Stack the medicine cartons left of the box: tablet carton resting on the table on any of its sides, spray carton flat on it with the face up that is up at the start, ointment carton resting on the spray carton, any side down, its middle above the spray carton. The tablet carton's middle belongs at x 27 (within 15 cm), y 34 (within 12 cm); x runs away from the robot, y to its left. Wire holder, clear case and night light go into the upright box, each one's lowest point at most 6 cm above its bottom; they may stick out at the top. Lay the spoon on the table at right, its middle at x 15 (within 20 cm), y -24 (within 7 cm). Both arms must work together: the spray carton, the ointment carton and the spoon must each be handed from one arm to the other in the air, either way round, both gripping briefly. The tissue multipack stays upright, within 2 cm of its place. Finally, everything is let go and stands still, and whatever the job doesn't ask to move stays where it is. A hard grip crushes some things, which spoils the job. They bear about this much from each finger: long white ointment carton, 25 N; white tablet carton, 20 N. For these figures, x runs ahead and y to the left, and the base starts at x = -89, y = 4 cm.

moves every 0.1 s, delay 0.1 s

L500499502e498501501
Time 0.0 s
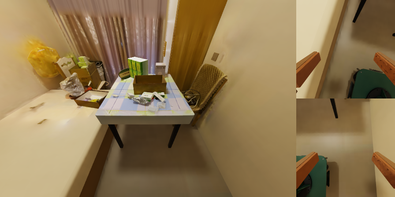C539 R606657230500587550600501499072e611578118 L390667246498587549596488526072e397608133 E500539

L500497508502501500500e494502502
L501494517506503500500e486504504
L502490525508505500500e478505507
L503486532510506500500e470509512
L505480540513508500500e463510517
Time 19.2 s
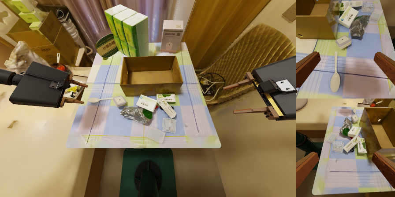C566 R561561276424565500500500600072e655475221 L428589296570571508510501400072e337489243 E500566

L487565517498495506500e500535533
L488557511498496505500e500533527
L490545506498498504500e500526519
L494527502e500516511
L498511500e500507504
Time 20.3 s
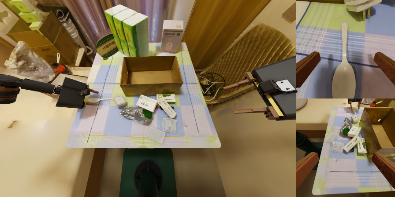C566 R561561276424565500500500600063e655475221 L422615302563577511516501401063e338504257 E500566

R500500500500500500471 L502502500500500500467
R500500500500500500483 L502502500500500500479
R500500500500500500494 L501502500500500500490
L501502501
L502503501
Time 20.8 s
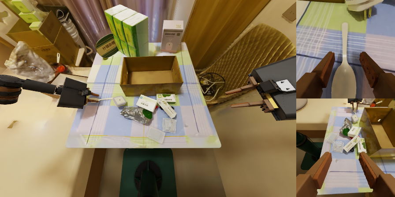C566 R561561276424565500500500600036e655475221 L423616302563577510515501401031e338505258 E500566

L502503501
L501502500
L501502501
L501502501
L502502500
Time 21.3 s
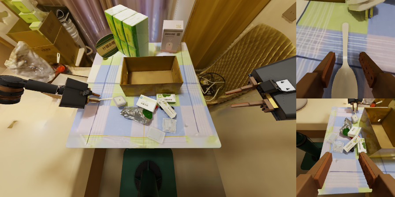C566 R561561276424565500500500600035e655475221 L424617303563577510516500401031e338506259 E500566

L502502500
L502502501
L501502501
L501503500
L501503501
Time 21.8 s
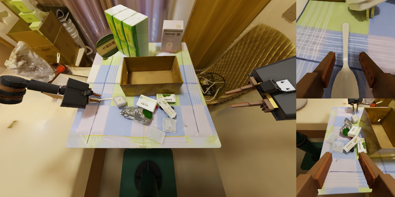C566 R561561276424565500500500600035e655475221 L425618303563577510516500401031e338507259 E500566

L502502501
L502502501
L501502501
L501503500
L502502500
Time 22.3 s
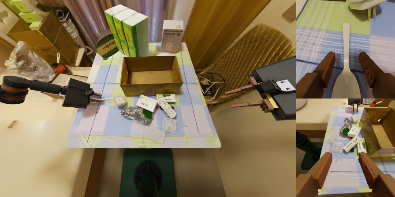C566 R561561276424565500500500600035e655475221 L425619303563577510516500401031e339508260 E500566

L502502500
L501502501
L501502501
L501502501
L501502500
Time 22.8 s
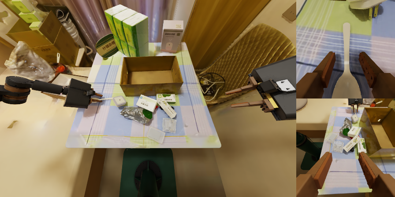C566 R561561276424565500500500600035e655475221 L426620304563577510516500401031e339508261 E500566

L500503500
L500503500
L500503500
L500503500
L500503500
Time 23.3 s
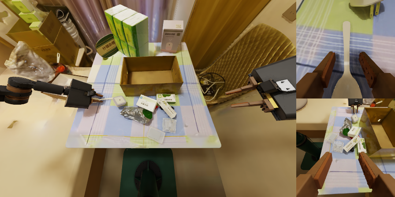C566 R561561276424565500500500600035e655475221 L426621304563577510515500401031e339509262 E500566

L500503500
L500503500
L500503500
L500503500
L500503500
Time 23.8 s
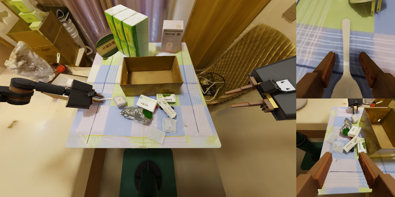C566 R561561276424565500500500600035e655475221 L426622304563577510515500401031e339510262 E500566

L500500500
L500500500
hold
L500500500
hold
L500500500500500500495
L500500500500500500495
L500500500500500500490
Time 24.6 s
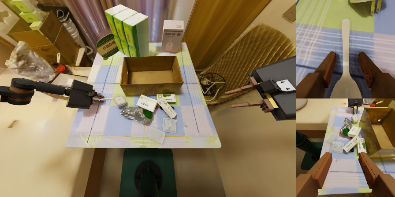C566 R561561276424565500500500600035e655475221 L427622303563577510515500401027e339511262 E500566

L500500500500500500490
L500500500500500500490
L500500500500500500491
L500500500500500500492
L500501500500500500494
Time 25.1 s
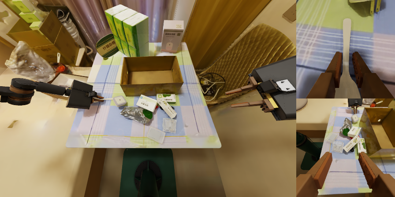C566 R561561276424565500500500600035e655475221 L427622303563577510515500401010e339511262 E500566

L500500500500500500495
L500500500500500500495
L500500501500500500495
L500501500500500500505
L501482500
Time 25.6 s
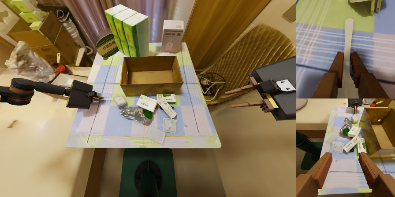C566 R561561276424565500500500600035e655475221 L427622303563577510515500401009e340508261 E500566

L501463500
L500454502
L499454502
L499454502
L499455502
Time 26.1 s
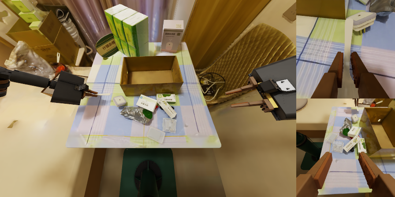C566 R561561276424565500500500600035e655475221 L426601303564576510516500401009e343492254 E500566

L500455502
L500455502
L500474502
L499492502
hold
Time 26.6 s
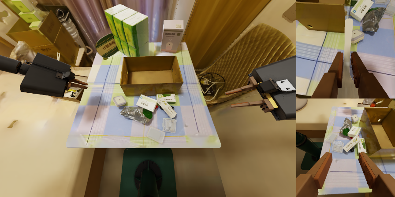C566 R561561276424565500500500600035e655475221 L426584304563577511515501401009e349479246 E500566

hold
hold
L504500501e503500503
L515499501501502502500e511497507
L530498501502505504500e521495513
L545498497502507504500e530495518
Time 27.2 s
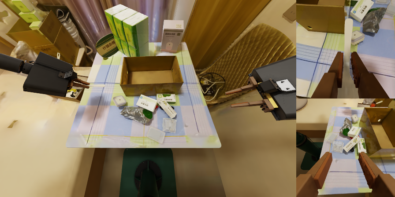C566 R561561276424565500500500600035e655475221 L433584304561578510512503401009e354478248 E500566

L559498491502509503500e536496522
L570500481501511503500e541498524
L576502470500512502500e544501525
L577503459499513500500e543504524
L571502453497512498500e539507521
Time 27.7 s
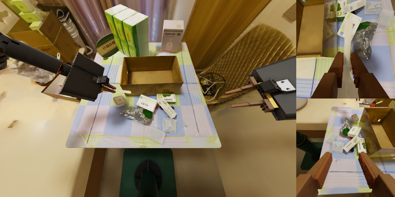C566 R561561276424565501500500600035e655475221 L469583292560580500493505400009e372477259 E500566

L561501453496510498500e533508518
L545501460497508498500e526508513
L526501473498505498500e515505508
L509501489e506502503
L502500498
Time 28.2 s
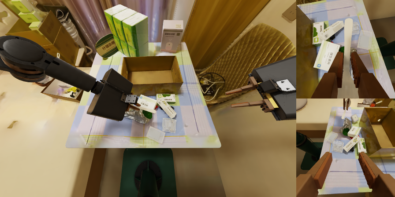C566 R561561276424565501500500600035e655474221 L489583276562578490483501402009e385480265 E500566

hold
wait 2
R497501502500501499500e497498503
R488505507500502495500e488493511
R475509512500504492500e475487523
R462513514500505490500e464484532
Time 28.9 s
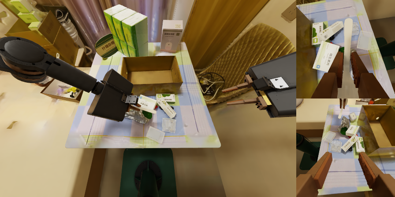C566 R557563279428569504505499600035e648472226 L489583276562578490482501402009e385480265 E500566

R450516511500505489500e454484539
R439518505500504491500e447488543
R431518497500504493500e443493544
R428517488499503496500e443498541
R430514480499502499500e446503536
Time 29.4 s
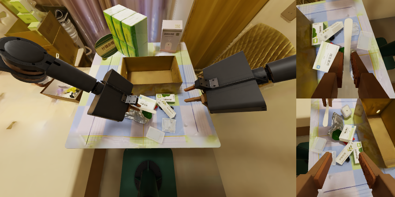C566 R524571282439579511515497599035e625467245 L489583276562578490483501402009e385480265 E500566

R439511476499502501500e454506529
R452507477499501502500e465506521
R471504483e478505512
R489502493e492502505
R498501499
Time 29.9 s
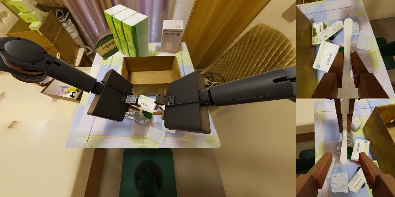C566 R503575273439578511517499598035e608469256 L489583276562578490483501402009e385480265 E500566

hold
hold
hold
L501496500
L503491500
L504489501
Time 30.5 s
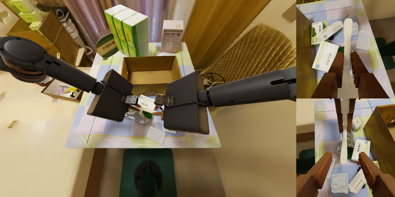C566 R503575273439578511518499598035e607469256 L489582276562578489482500402009e385479264 E500566

L504489501
L503488500
L503487500
L504487500
L504487500
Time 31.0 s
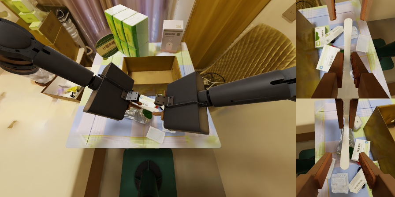C566 R503575273439578511518499598035e607469256 L491575276562578489482500402009e387475261 E500566

L503492500
L501497500
hold
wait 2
R500500499499500500495
R500500500499500500495
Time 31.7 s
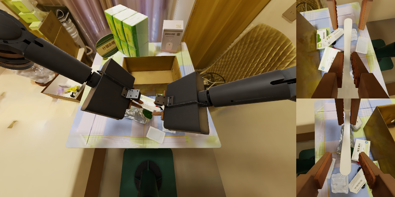C566 R503575273439578511517500598033e607469256 L492573276562578489482501402009e388474259 E500566

R500500501500500500490
R500500500500500500490
R500500499500500500490
R500500500500500500490
R500500500500500500490
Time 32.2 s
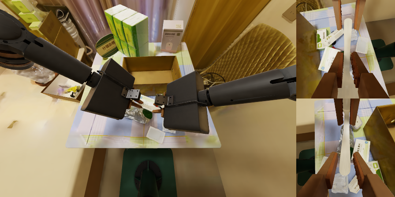C566 R503575273439578511518500598016e607469256 L492573276562578489482501402009e388474259 E500566

R500500500500500500492
R500500500500500500494
R500500500500500500494
R500500500500500500495
R500500500500500500495
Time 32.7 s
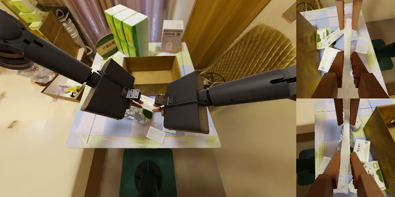C566 R503575273439578511518500598012e607469256 L492573276562578489482501402009e388474259 E500566

R500500500500500500505
hold
hold
hold
L500501500500500500540
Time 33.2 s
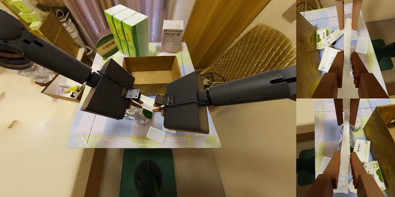C566 R503575273439578511518500598012e607469256 L492573276562578489482501402009e388474259 E500566

L500501500500500500540
L500500500500500500540
L500500501500500500540
L490488502500500500531
L481476503500500500520
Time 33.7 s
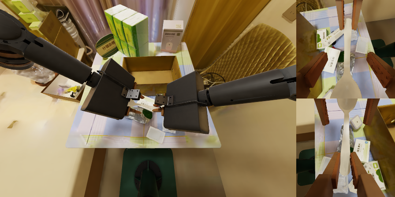C566 R504575273439578511518500598012e607469256 L491572275561578488481500402063e386472257 E500566

L478471506501500500508
L478471506
L488483504
L497495502
hold
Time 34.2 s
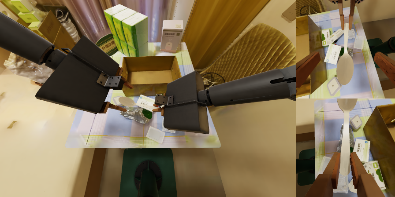C566 R503575273439578511517500598012e609469256 L483561277562578490482501402072e380468249 E500566

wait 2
R511503517500506500500e508502501
R542510558500521500500e525506501
R585519599500537499500e543511499
R622528612500546499500e554515496
R580518563500528500500e535511497
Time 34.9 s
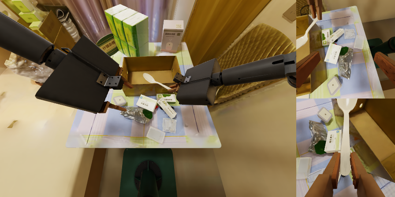C566 R536582309451578539561499579012e621472255 L483561277562578489482501402072e380468249 E500566

R584520547499525500500e532511494
R609527551499532500500e538514492
R591523536500526500500e531512493
R535510510500509500500e512505497
R506502501
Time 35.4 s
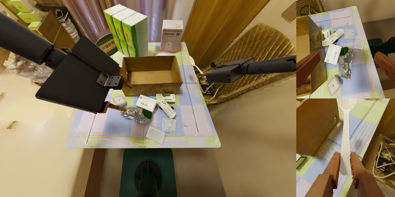C566 R575592326470579554587500549012e636478253 L483561277562578489481501402072e380468249 E500566

hold
hold
hold
R499506502e498503505
R499523503e502517518
R499543503e507535531
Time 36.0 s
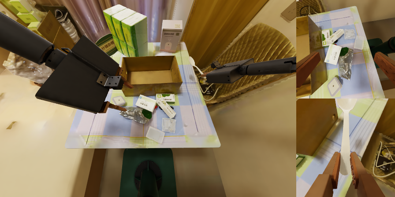C566 R574595327469578554587500550012e637483257 L483561277562578489482501402072e380468249 E500566

R499557500e511548536
R500560497e511553533
R501552495e510547526
R501534495e506531515
R500514497e502513506
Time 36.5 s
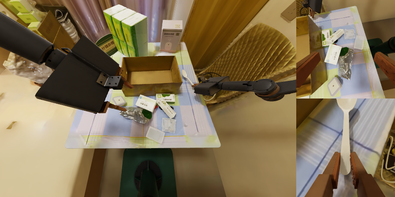C566 R574622326469579553587500550012e641502270 L483561277562578490482501402072e380468249 E500566

R500503499
hold
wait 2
R500501501
hold
R500502500
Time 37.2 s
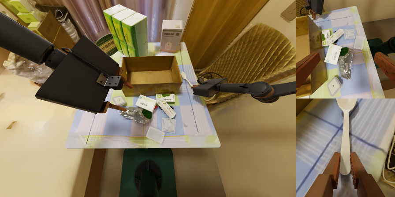C566 R574622326469579553587500550012e642505271 L483561277562578490482501402072e380468249 E500566

R500503500
R499503500
R499503500
R500503500
R500500500
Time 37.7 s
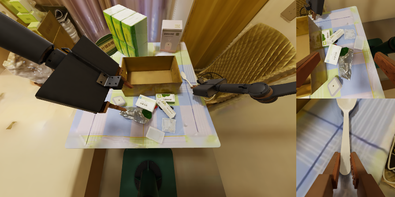C566 R574623326469579554587500550012e642505271 L483561277562578489482501402072e380468249 E500566

R500500500
hold
R500500500
hold
R500500500500500500540
R500500500500500500540
R499500500500500500540
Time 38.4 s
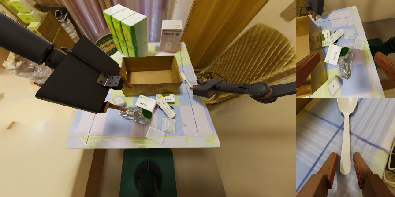C566 R573623326469579553587500550032e643504270 L483561277562578490482501402072e380468249 E500566

R500500500500500500530
R507481487500500500519
R515462475500500500507
R510453485
R503453497
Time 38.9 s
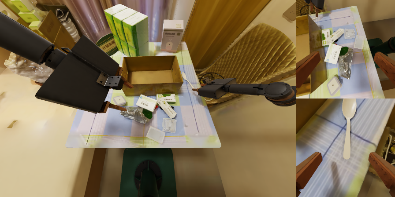C566 R578611319469579553587501550062e645495262 L483561277562578489482501402072e380468249 E500566

R501452501
R499452501
R500472502
R500491502
hold
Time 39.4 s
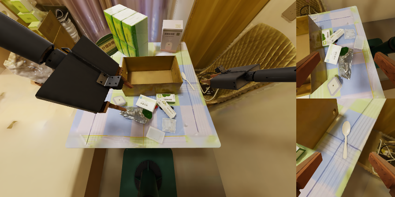C566 R578593320469578554587500550062e643480250 L483561277562578489482501402072e382468250 E500566

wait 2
L503507500500500501500e506501504
L511528497501502505500e523504513
L520553491502504510500e544510524
L527572480502507512500e561518531
L531582467502510512500e570527532
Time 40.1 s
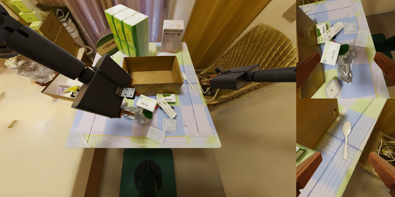C566 R578593320469578554587500550062e643480250 L490580275552585490478502403072e396473257 E500566

L531582456502511510500e571534528
L528572450501512507500e565536521
L521556453500510505500e552532513
L513534468500506503500e532522507
L505513486499503501500e512509503
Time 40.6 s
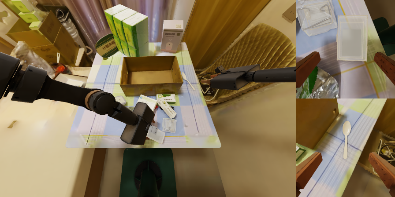C566 R578593320469578554587500550062e643480250 L503613253538591484460501408072e424486267 E500566

L501502497
hold
hold
hold
L502503501
L504505501
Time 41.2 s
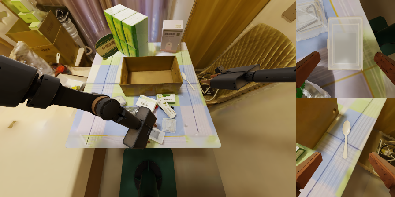C566 R578593320469578554587500550062e642480250 L503614253539591483460500408072e427488267 E500566

L504506500
L503504500
L502504499
L502504499
L502504499
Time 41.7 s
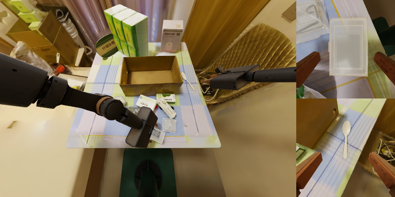C566 R578593320469578554587500550062e642480250 L505616253539591483460500408072e428490268 E500566

L502504499
L501504499
L501504499
L501503500
L501503500
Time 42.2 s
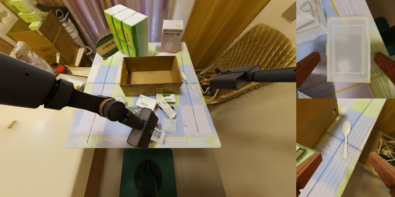C566 R578593320469578554587500550062e642480250 L506618253539591483460500408072e429492269 E500566

L501502499
L501502499
L501502499
L501503499
L501503500
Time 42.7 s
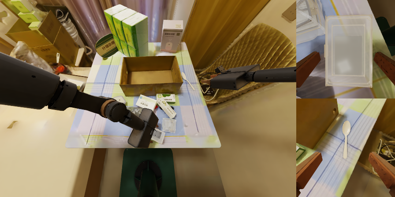C566 R578593320469578554587500550062e642480250 L506619252539591484460500408072e430493269 E500566

L501502500
L501502499
L501502499
L501502500
L501502500
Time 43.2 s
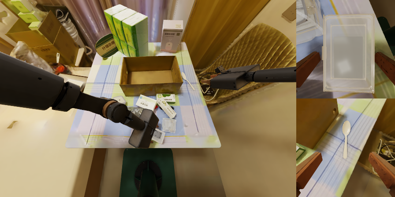C566 R578593320469578554587500550062e642480250 L507620252539591483460500408072e430493270 E500566

hold
hold
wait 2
L500500500500500500495
L500500500500500500495
L500500500500500500490
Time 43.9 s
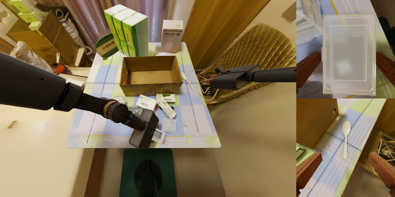C566 R578593320469578554587500550062e642480250 L507620252539591483460500408068e431494270 E500566

L500500500500500500490
L500500500500500500490
L500500500500500500490
L500500500500500500490
L500500500500500500490
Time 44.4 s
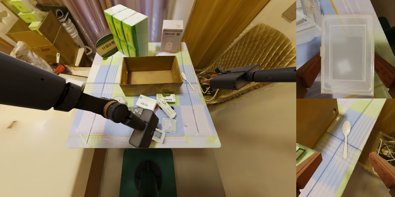C566 R578593320469578554587500550062e642480250 L507620252539591483460500408056e431493269 E500566

L500500500500499500495
L500500500500500500495
L500480500500500500495
L499459500500500500505
L501450502
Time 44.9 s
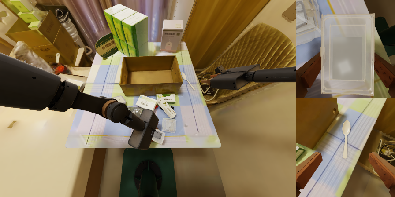C566 R578593320469578554587500550062e642480250 L506613251538591482459499409056e429488265 E500566

L501450503
L500450503
L500450502
L501470502
L501491503
